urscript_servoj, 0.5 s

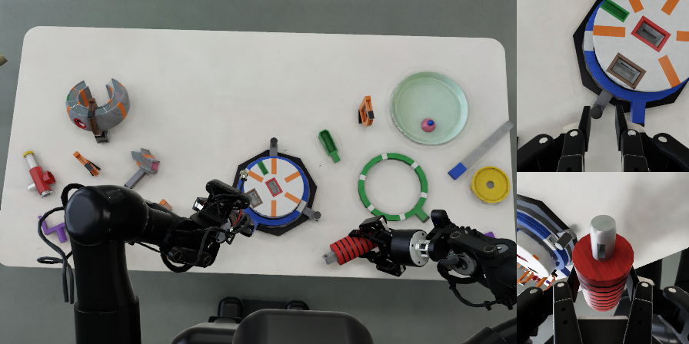R joints 76 -52 -40 96 9 23 -1, 263 -187 85, 9 63 -77, -77 -44 -45, 52. L joints -108 9 48 -110 21 12 26, 320 96 114, 34 -16 -93, -41 -91 1, 27. Camera 140 29 1358, 21 1 -98, 5 -100 0
servoj([1.3295, -0.9016, -0.7031, 1.6743, 0.1592, 0.4005, -0.0144]) # right
rq_move(104) # right
servoj([-1.8797, 0.1583, 0.8358, -1.9163, 0.3722, 0.2088, 0.4503]) # left
rq_move(178) # left

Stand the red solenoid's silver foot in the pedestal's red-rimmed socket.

servoj([1.3680, -0.8433, -0.6573, 1.6937, 0.0615, 0.3880, 0.0279]) # right
rq_move(221) # right
servoj([-1.9001, 0.3025, 0.9198, -1.8616, 0.4317, 0.1225, 0.3424]) # left
rq_move(179) # left
